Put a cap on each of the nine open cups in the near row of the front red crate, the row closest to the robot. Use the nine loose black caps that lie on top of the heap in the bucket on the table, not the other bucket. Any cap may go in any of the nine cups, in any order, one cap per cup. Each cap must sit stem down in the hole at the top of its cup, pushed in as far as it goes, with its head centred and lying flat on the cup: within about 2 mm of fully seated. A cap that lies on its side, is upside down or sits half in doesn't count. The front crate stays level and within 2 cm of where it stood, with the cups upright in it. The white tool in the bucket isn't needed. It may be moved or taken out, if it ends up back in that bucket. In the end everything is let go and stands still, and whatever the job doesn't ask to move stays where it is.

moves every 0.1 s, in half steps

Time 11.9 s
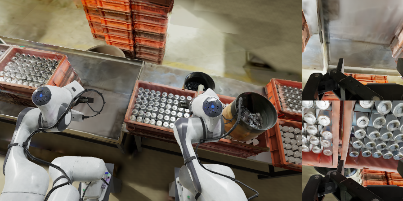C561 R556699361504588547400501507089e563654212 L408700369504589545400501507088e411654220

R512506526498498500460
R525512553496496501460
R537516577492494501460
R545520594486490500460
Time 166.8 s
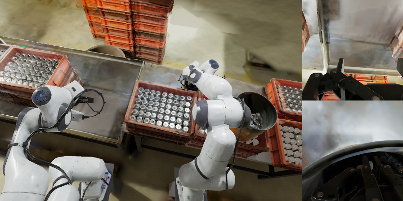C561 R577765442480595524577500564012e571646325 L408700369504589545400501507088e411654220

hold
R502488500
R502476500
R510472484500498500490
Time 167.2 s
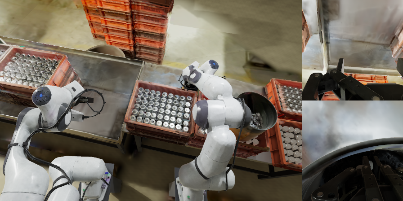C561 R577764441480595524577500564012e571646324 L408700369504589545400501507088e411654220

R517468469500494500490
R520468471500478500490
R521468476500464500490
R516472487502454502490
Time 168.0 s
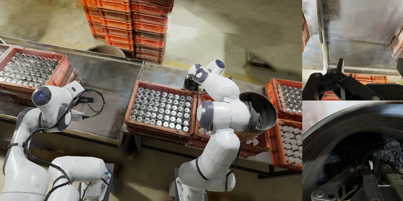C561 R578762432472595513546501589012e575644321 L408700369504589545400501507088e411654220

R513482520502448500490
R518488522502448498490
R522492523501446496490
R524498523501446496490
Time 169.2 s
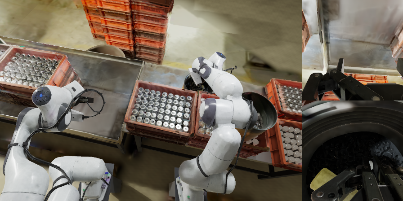C561 R578761427468594489464499593012e579649326 L408700369504589545400501507088e411654220

R529512520501472492490
R529514520499482492490
R529514518499490492490
R529512520499494492490
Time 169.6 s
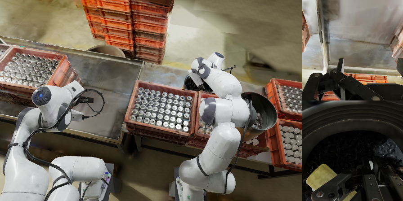C561 R578763427469594486456499590012e580650328 L408700369504589545400501507088e411654220

R530506522499498492490
R530502524501498492490
R528500524501498492490
R528498524501498492490
R528498524501500492490
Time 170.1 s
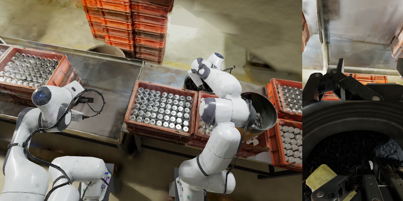C561 R579764426470594486455499589012e580651328 L408700369504589545400501507088e411654220

R528498524501500492490
R524498525
R515498520
R508496513
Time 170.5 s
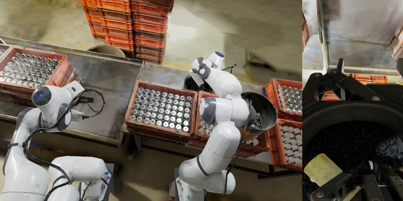C561 R582764429472595486454499589012e581652329 L408700369504589545400501507088e411654220

R501496506
hold
R498498498
R497498496
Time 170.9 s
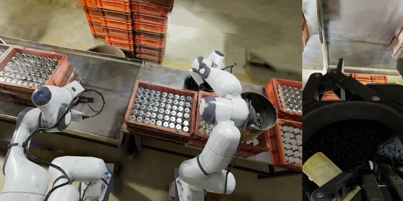C561 R582764430473595486455500589012e581653330 L408700369504589545400501507088e411654220

R499498496
R499498496
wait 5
R499502496
R499504496
R499504496500500500520
R499504496500500500520
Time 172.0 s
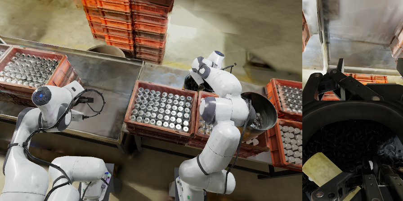C561 R582764430473595486455500589017e581653330 L408700369504589545400501507088e411654220

R499504496500500500520
R499504496500500500511
R499504496
hold
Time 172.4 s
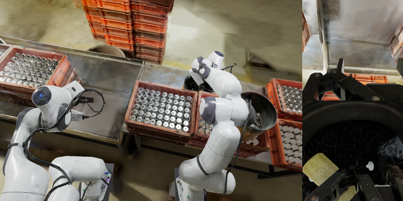C561 R582765429472595486455501589032e581653330 L408700369504589545400501507088e411654220

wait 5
R500488500
R500476500
R500474502501514496500
R498474502503528491500
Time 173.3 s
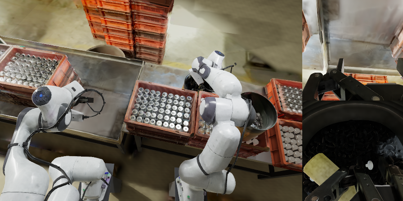C561 R582763430473595487458501591032e581652329 L408700369504589545400501507088e411654220

R498478500502542489500
R496482499504546487500
R493484497502550486500
R493484497502550486500
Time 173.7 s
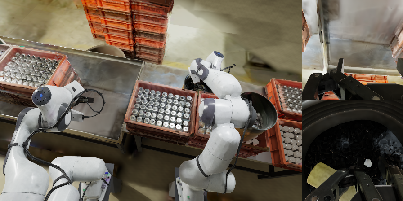C561 R582762431477597494480502598032e578649326 L408700369504589545400501507088e411654220

R496484499500550486500
R498486500500550486500
R500486502498550486500
R502488502497550484500
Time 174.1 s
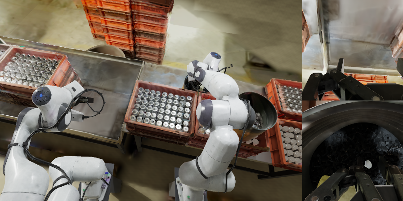C561 R581761431483598498507503600032e575646324 L408700369504589545400501507088e411654220

R503488504497550484500
R503488506496550485500
R503488506496550485500
R503490508494550485500
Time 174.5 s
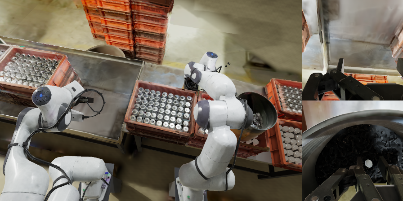C561 R581760431490599499533504594032e572645323 L408700369504589545400501507088e411654220

R506492509494548487500
R506494511492548487500
R506494513492548487500
R506496513490550487500
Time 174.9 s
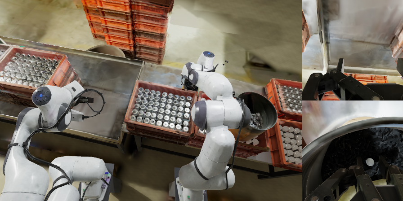C561 R581760431495600498556504583032e569646324 L408700369504589545400501507088e411654220

R504500515488548488500
R505504517486548488500
R507512519491532491500
R507518519493518493500
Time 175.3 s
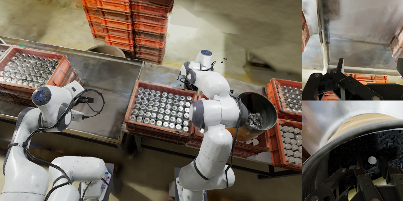C561 R581761430498600494573505568032e568646325 L408700369504589545400501507088e411654220

R507522517495508495500
R506518515495504497500
R504516515
R503512518
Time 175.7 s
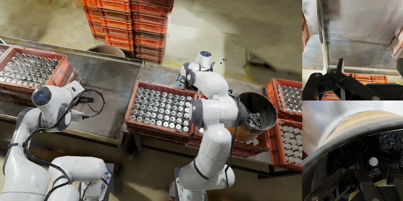C561 R582763430498600493574506567032e568648326 L408700369504589545400501507088e411654220

R503508520
R501506520
R501504520
R501502522
R501502522
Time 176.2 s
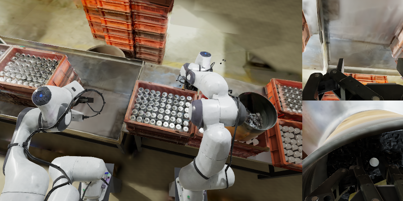C561 R582764430498600492574506567032e568648327 L408700369504589545400501507088e411654220

R501502522
R501502518
R502502512
R501502506
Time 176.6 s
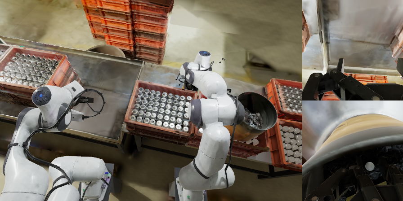C561 R582765432499600493575505566032e567649328 L408700369504589545400501507088e411654220

hold
R501498496
R501496496
R501496496
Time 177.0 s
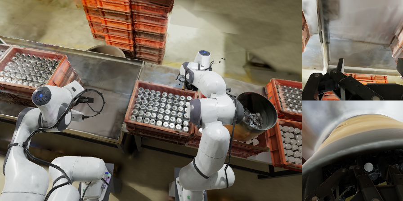C561 R582765433499600492575506566032e567650329 L408700369504589545400501507088e411654220

R499496496
R499498496
R499498496
R499498496
R499498496
R499498496500498500468
R499498496500498500468
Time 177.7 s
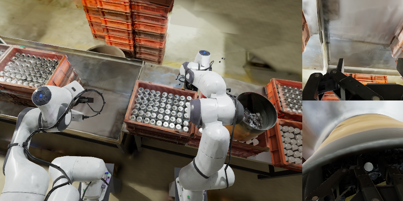C561 R582765433500600492575506566024e567650329 L408700369504589545400501507088e411654220

R499498496500500500469
R497498496500500500484
R497498496500500500487
R497498496500500500487
R497498496500500500487
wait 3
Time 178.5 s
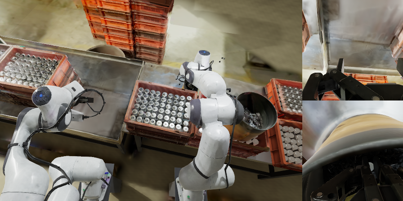C561 R582764432500600492574506566014e567650329 L408700369504589545400501507088e411654220

hold
hold
hold
hold
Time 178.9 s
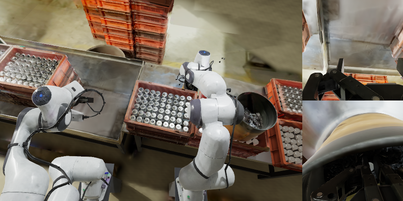C561 R582764432500600492575506566014e567649328 L408700369504589545400501507088e411654220

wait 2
R501474504502498500490
R501446506502496502490
R505402503505482503490
R508368501507470507490
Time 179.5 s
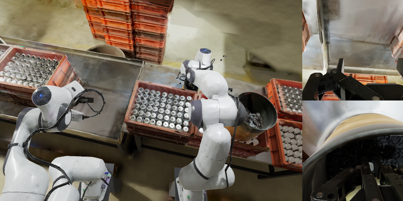C561 R582757432500600493572505569014e567647325 L408700369504589545400501507088e411654220

R510348500507456509490
R516342499510450511490
R514352498508446513490
R512362496508444515490
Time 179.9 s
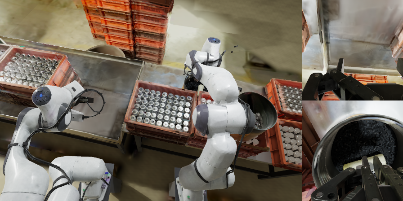C561 R584733431497600498554504584014e569640316 L408700369504589545400501507088e411654220

R498378488506444515490
R485388484507444517490
R465404469507444519490
R449416458506444523490
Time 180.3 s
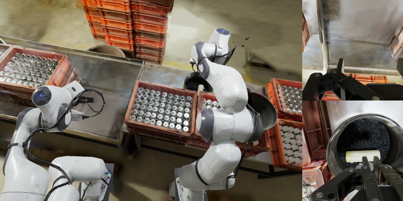C561 R583716426493600499530503595014e570636308 L408700369504589545400501507088e411654220

R439438445506446523490
R433460436504448524490
R445480448503460520490
R443492444503460520490
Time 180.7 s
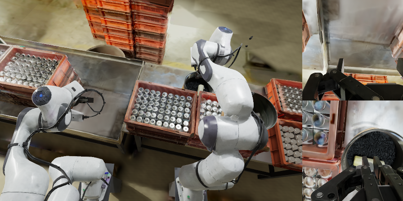C561 R575709417487599497507504600014e570632300 L408700369504589545400501507088e411654220

R438498441503456522490
R448500452503464520490
R443498446501462520490
R438498441501458522490
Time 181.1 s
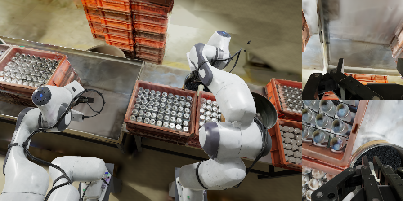C561 R568710408483598493488505599014e569630294 L408700369504589545400501507088e411654220

R446496454503464520490
R442498451501462520490
R434498444501458522490
R442498457501464520490
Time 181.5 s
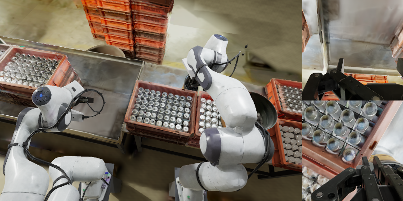C561 R561710400479597488469506595014e569629289 L408700369504589545400501507088e411654220

R438498453501462520490
R433500446500460522490
R442498457501466520490
R438500453499464520490
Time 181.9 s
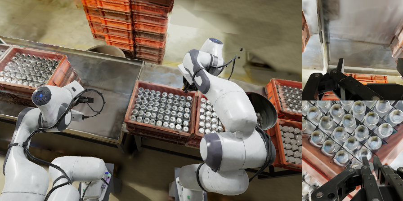C561 R554712391477595481453506588014e568628285 L408700369504589545400501507088e411654220

R433500448499460520490
R440498457499466520490
R436500453499464520490
R433502448497460521490
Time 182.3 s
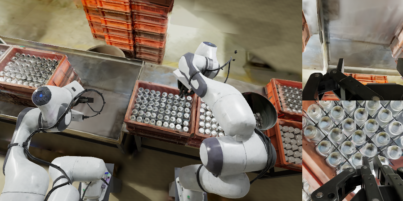C561 R547713383477594474438506578014e567628282 L408700369504589545400501507088e411654220

R440500455497466521490
R434502452497464521490
R431502448495462521490
R436502453497466521490
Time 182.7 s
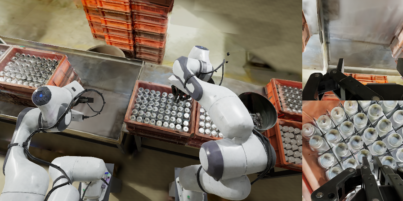C561 R539716374478592466425506566014e567628280 L408700369504589545400501507088e411654220

R431502450495464519490
R428504445495464519490
R429502447495466519490
R426502445495466519490
